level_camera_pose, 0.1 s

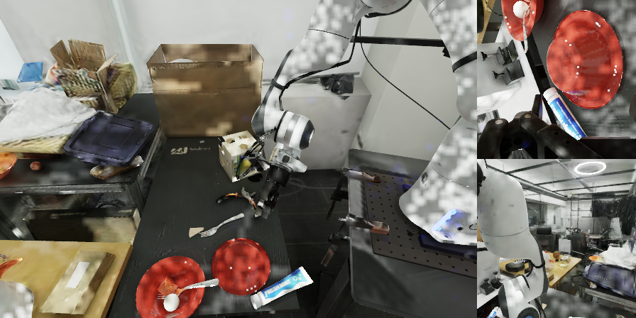R 68 618 478, -42 59 -69, 31 81 50, 87. Camera 725, 0 63 78, 100 0 0
R517654369458559431531581550087

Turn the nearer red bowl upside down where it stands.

done
